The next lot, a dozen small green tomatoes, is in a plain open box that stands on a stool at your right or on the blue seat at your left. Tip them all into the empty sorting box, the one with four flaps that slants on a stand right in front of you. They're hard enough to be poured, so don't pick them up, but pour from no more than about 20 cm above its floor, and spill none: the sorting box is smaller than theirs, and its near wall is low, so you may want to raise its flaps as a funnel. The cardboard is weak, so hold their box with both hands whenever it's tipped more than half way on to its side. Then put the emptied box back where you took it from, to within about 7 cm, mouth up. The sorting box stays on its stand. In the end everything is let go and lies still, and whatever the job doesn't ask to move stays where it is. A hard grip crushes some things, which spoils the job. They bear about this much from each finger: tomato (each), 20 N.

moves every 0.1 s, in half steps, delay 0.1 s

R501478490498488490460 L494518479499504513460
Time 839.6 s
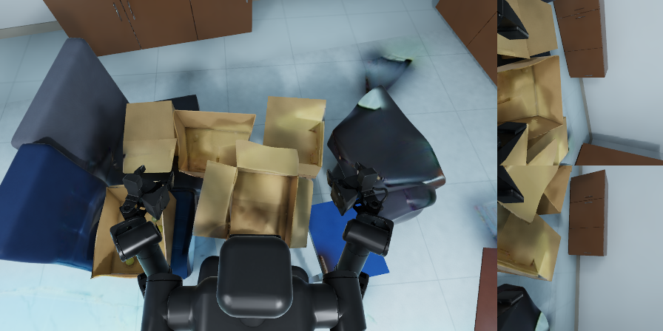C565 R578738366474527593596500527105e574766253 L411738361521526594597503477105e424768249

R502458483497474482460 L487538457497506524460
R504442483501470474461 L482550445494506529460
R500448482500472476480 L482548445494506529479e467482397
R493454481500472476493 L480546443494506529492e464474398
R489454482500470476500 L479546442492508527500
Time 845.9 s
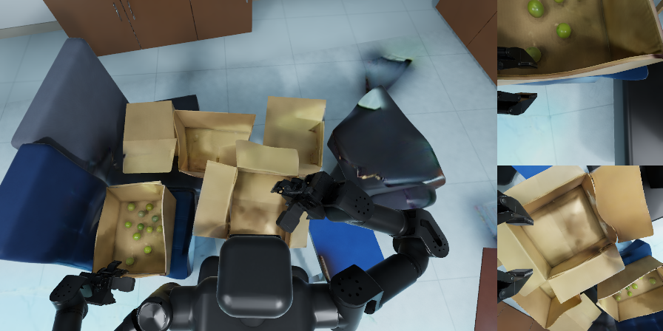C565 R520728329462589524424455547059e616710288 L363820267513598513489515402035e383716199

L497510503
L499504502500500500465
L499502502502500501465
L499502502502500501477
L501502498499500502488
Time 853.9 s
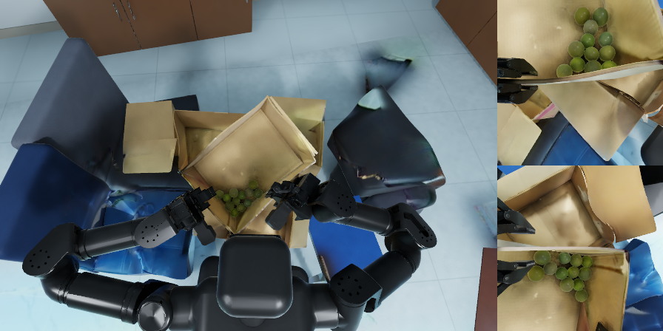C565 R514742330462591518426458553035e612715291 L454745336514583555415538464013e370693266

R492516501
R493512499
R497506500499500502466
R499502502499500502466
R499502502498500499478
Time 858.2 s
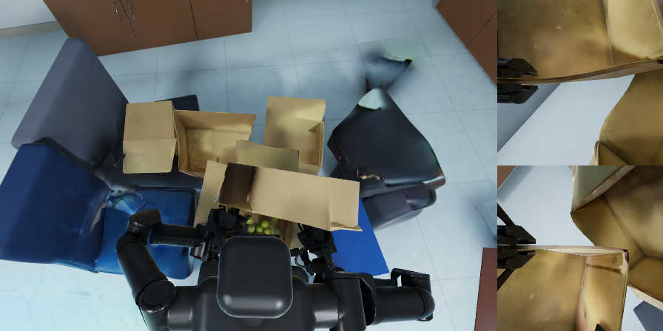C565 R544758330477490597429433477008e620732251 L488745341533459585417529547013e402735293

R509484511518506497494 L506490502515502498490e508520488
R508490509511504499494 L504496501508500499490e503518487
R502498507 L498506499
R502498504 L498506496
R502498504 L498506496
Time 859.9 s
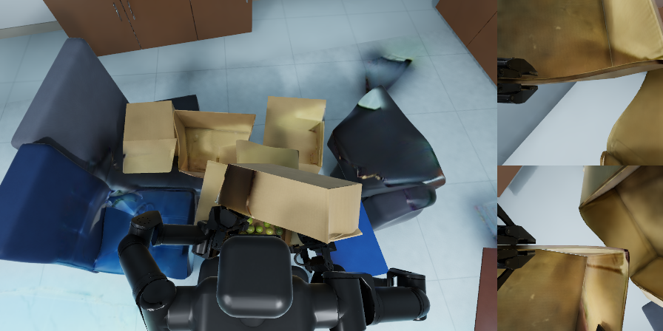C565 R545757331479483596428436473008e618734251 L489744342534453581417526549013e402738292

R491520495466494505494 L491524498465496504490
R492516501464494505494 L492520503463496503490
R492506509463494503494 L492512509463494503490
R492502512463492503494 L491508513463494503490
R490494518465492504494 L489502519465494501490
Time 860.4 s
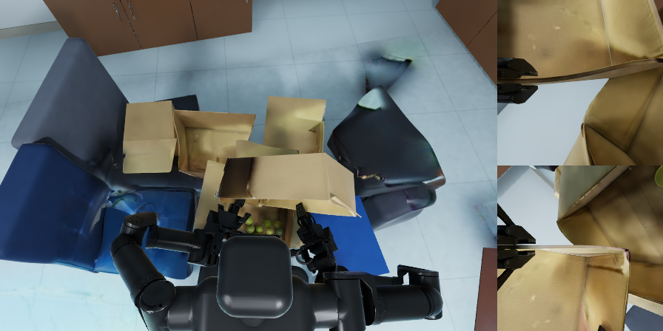C565 R543762332474514596432427492008e624724253 L486751343530483594413536534013e397732291

R489490522463492503494 L487498524465494501490
R486484528465492501494 L485490527465494501490
R485478529467492501494 L484486528465494501490
R484474528467492501494 L481482525466494500490
R481470528469492499494 L477480523466494500490
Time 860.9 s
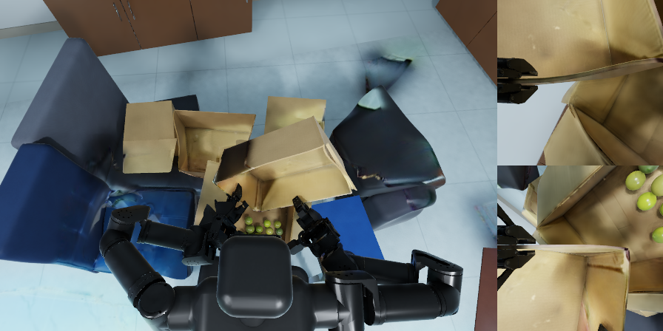C565 R539761338468546583434426515008e628710257 L482753349524518595411543515013e392721293

R476466527470492498494 L473476522467492498490
R474464527469492499494 L470474519467492498490
R469462521469492499494 L467472511467492498490
R466460518470492498494 L462470504467492498490
R460462510469492499494 L458470493467492498490
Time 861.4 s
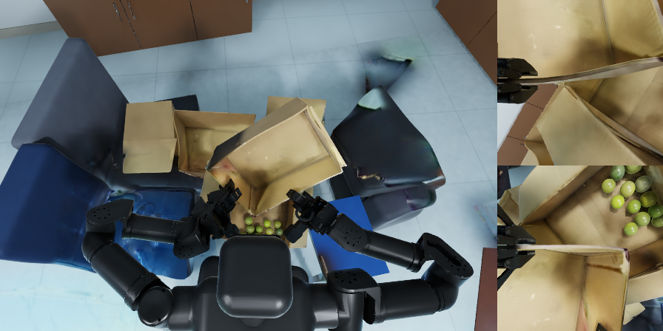C565 R532756341463571560432436535008e626707266 L474752352518550585411545493013e384707291

R455464503469492499494 L454468486467492498490
R451466492470492498494e459548565 L452470476469492497490
R451468484472492499494e454548566 L448470468471492496490
R450474475473494500494 L451474462474494496490
R453478472476496500494 L453476459477494499490
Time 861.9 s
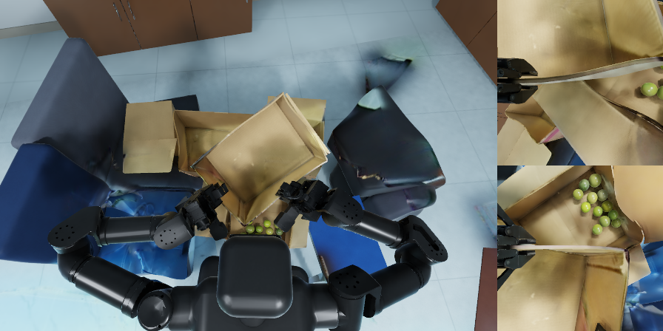C565 R521748337461587532428450548008e617717281 L462748344515574566413541474013e375697278

R458484472480496499494 L459480462481494497490
R464488471483496498494 L462484464484494497490
R479496484491498498528 L479488482493496499490
R494502498498498499528 L493490499
R499504502500498500522 L500492503
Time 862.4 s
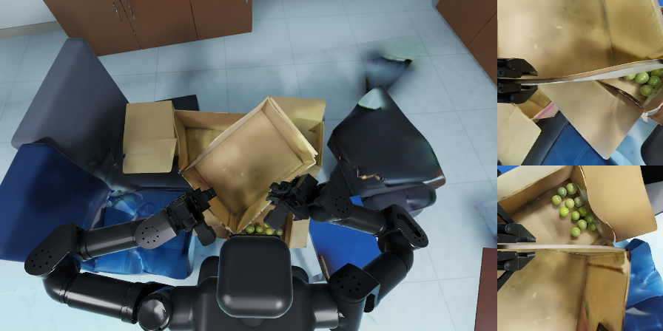C565 R513744331462591518426458553020e609721291 L454746335513583555414538464013e370695266

R497504500502500501506 L500492503
R497504500 L500492503
R498506499 L500492503
R498506499 L500496503
R512476495500500500525
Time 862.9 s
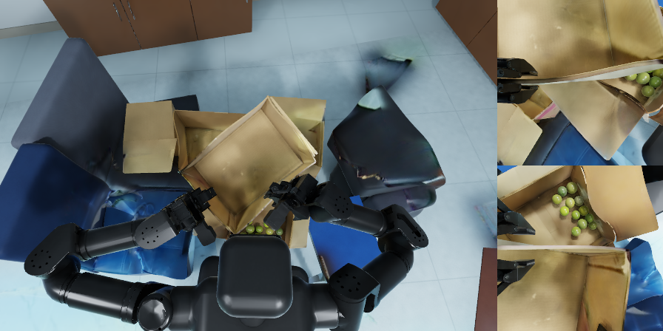C565 R513744331461590518426458553033e610721291 L454745336513582555414538465013e369695266

R525448493500500500525
R525444498503500500516
R525442498 L485504495500498494490
R528436492e522454493 L471510491496494489490
R524442497e522452493 L472512489496494489490
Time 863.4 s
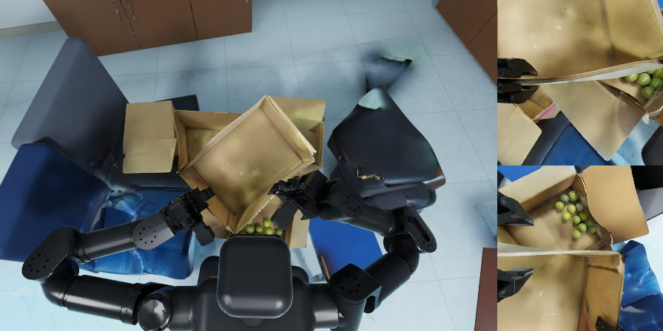C565 R518734328462591516426459553057e612716290 L452745335515582555416540463013e369695262

R513468503 L463514484498494487490
R503490503 L449518477498490485490
L440520472496488483490
L443520469496488486490
Re507482498 L438518467496488489490
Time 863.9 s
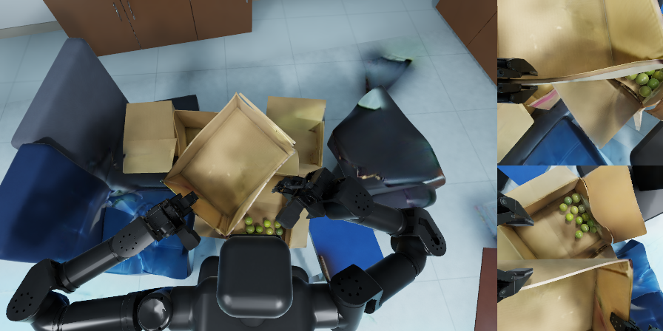C565 R521728328462591518426458553057e615710289 L440749331521580556425550456013e366699240

Re508480497 L439518466498488490490e520528395
L441516464499486492490e527530399
L444514464501486493490
L444516464501488496490
L443516461501488496490
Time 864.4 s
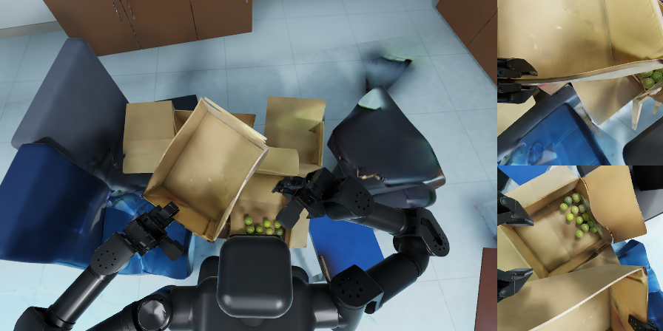C565 R521728328462591518426458553057e616708288 L424752322521579558435555448013e373704214

L443516459501488498490
Re505484497 L443518459500486500490
Re505484497 L447520457500486500490
L449520455500486500490e554512438
L450522454499488502490e554512444
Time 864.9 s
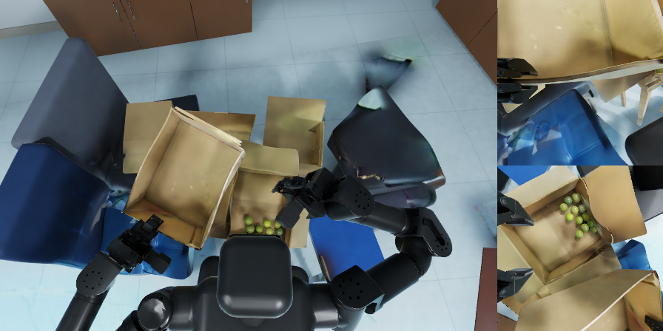C565 R521728328462591518426458553057e616707288 L410756311515578561442557442013e384705195

L450524457500486500490
L451528455498486499490
L454532452497486500490
L456534453496486502490
L458536453494488500490
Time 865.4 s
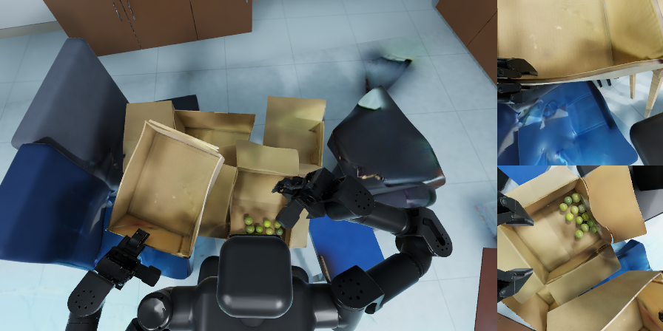C565 R520728328462591518426458553057e616706288 L397762300506578562448556435013e397706183

L460538455494488498490
Re504488498 L460542455494486498490
Re504486498 L461546456491486498490e526506485
L464548456491488498490
L466550460491488495490
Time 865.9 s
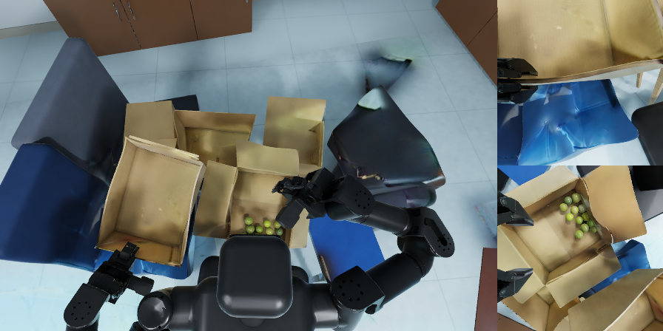C565 R521728328462591518426458553057e617705288 L386772289499581558457552426013e404705178

L469552460490488494490
L470554461488488495490
L472556462487488494490
L474558466485488493490
L474560469485488493490
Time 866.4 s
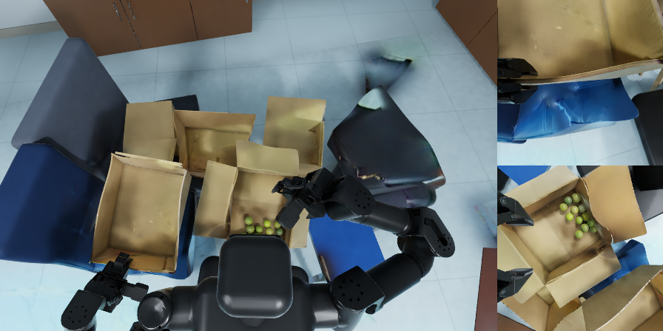C565 R520728328462591518426458553057e617705288 L378785279496587550467546417013e404707178

L477562472484490491490
L477562472482490490490
L477562475484490488490
L477564475481490489490
L477566477481490489490
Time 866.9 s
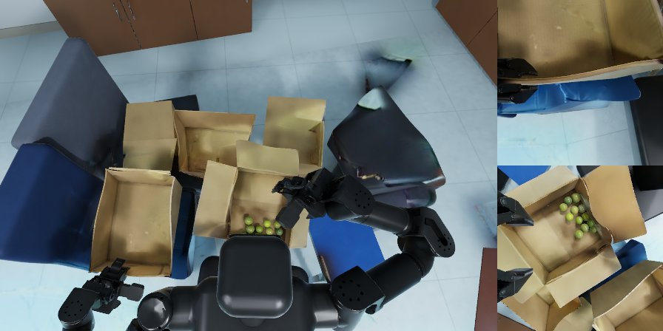C565 R520728328462591518426458553057e617705288 L371801272499593536478535409013e397709183

L480560480482490490490
L489542485488494492490
L492534491490496494490
L494534492488496492490
L494530492490496494490
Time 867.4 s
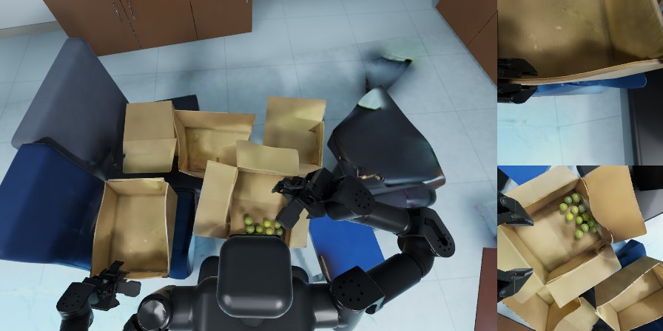C565 R520728328462591518426458553057e617705288 L366813269504597524486524404013e390712190

L494526492491496495490
Re503490497 L498516496495498496490
Re503490497 L501512498
L504514498
L503516497
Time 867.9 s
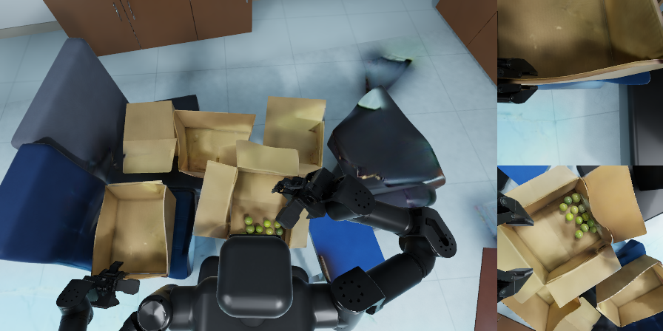C565 R520728328462591518426458553057e617704287 L365817268506598520489520403013e387714194

L503516497
L503516497498500499490
L501514498
L503510497
L504506498
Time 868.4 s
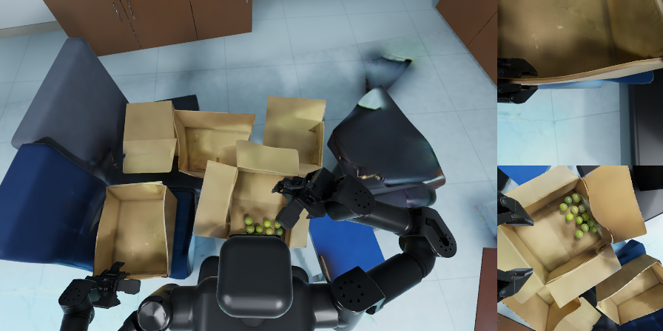C565 R520728328462591518426458553057e617704287 L365821268506598519490520403013e386715195

L504504498
L503502497
L503502497
L503502497
hold
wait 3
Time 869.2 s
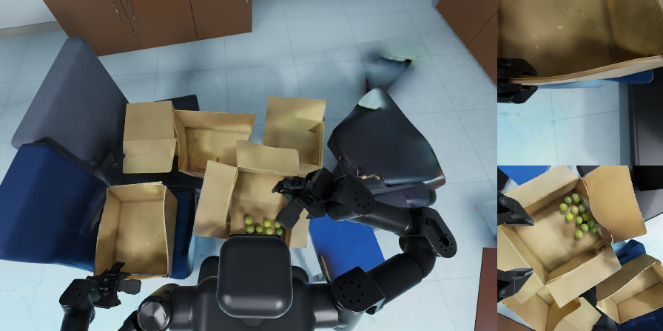C565 R520728328462591518426458553057e617703287 L365821267506598519489520403013e386715195

hold
L500500500498500499522
L500500500498500499522
L500500500500500500518
L500500500500500500506
hold
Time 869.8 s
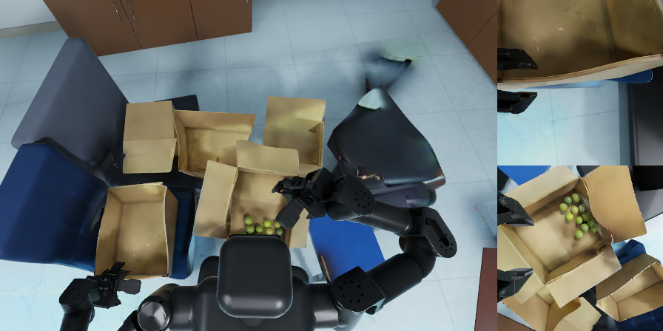C565 R520728328462591518426458553057e617703287 L365821268507598519489519403033e386715195

hold
hold
hold
L499458492500500500524
L498416485500500500524
L494390482502500501516
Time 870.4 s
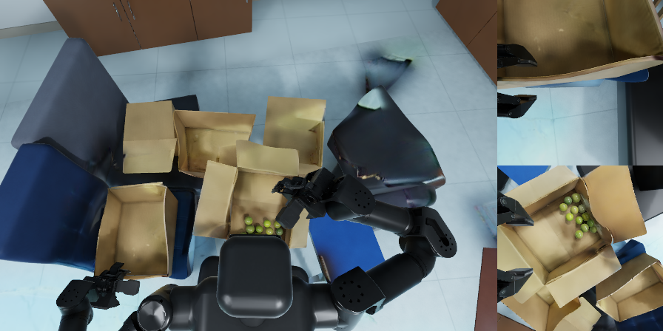C565 R520728328462591518426458553057e617703287 L365816266507598518489519402047e387713193

L493384483502500501505
L495430490
L496478499
L500498500
hold
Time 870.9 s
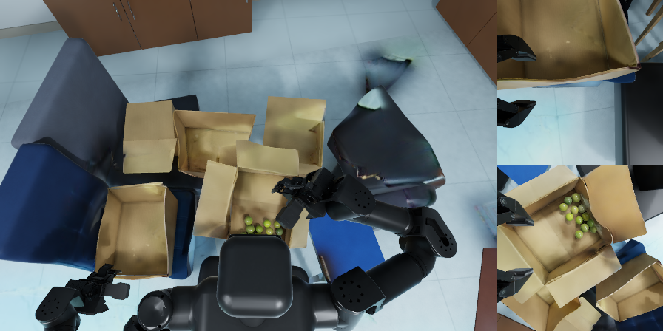C565 R520728328462591518426458553057e617703287 L364799263507598519489519402057e391705187

hold
hold
hold
hold
hold
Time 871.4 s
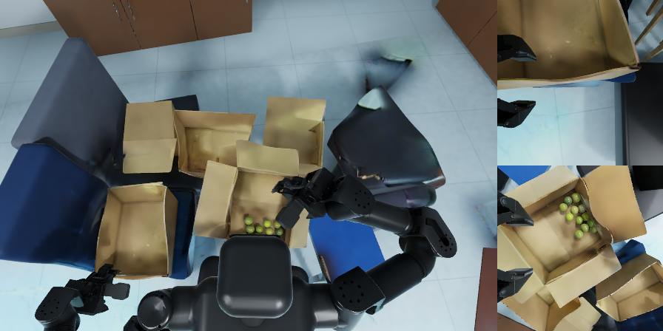C565 R520728328462591518426458553057e617703287 L364799263507598519489519402057e391704187

hold
hold
hold
hold
hold
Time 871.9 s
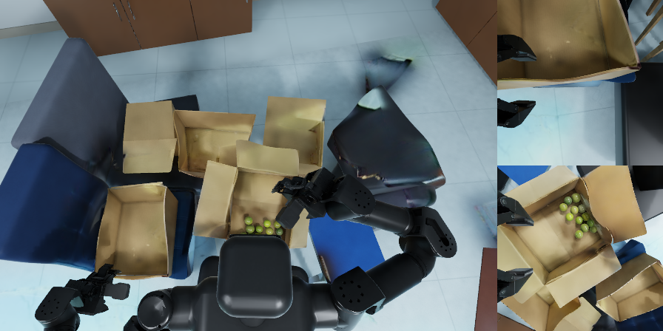C565 R520728328462591518426458553057e617703287 L364799263507598519489519402057e391704187

done
